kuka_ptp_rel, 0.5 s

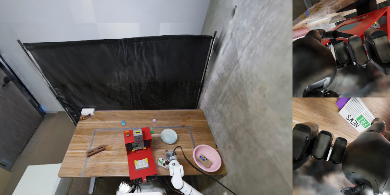R joints -74 -51 -21 -149 -77 -54 61, 378 -215 106, 6 21 -98, -91 42 3, 85, tips -8 -110 247, -8 -211 247, 13 -140 144, 30 -147 140, 45 -146 122. L joints 110 22 7 -110 91 -20 55, 223 47 73, 53 -66 -53, 72 3 69, 13, tips -36 147 235, -37 168 234, -17 145 148, 0 151 137, 18 158 128. Camera -85 -9 1340, 71 -4 -71, -5 -100 1

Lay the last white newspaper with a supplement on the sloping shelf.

R: PTP_REL {A1 -0.15, A2 0.48, A3 -0.98, A4 1.67, A5 0.22, A6 -0.02, A7 -2.09}
R: GRIP(87.5)
L: GRIP(0.0)
